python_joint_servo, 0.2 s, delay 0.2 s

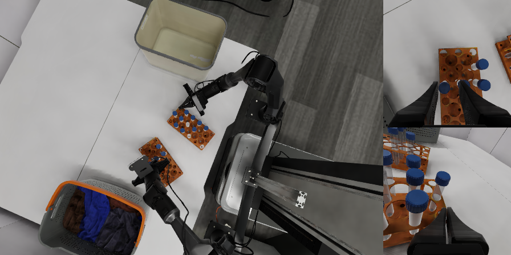R joints -3 115 -37 -58 -57 -4, 384 -178 71, 62 67 -40, 78 -55 28, 0. L joints -24 104 -73 -11 36 17, 406 114 139, 40 -27 -88, -55 -84 0, 31. Camera 270 8 1033, 3 -12 -99, -92 -39 1
right.servo_j([-0.048, 2.011, -0.639, -1.011, -1.002, -0.071])
right.gripper.move(0.000)
left.servo_j([-0.415, 1.818, -1.280, -0.193, 0.628, 0.300])
left.gripper.move(0.031)

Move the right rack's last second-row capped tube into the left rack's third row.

right.servo_j([-0.051, 2.022, -0.628, -1.017, -0.984, -0.070])
left.servo_j([-0.585, 1.766, -1.309, -0.126, 0.704, 0.206])
left.gripper.move(0.030)
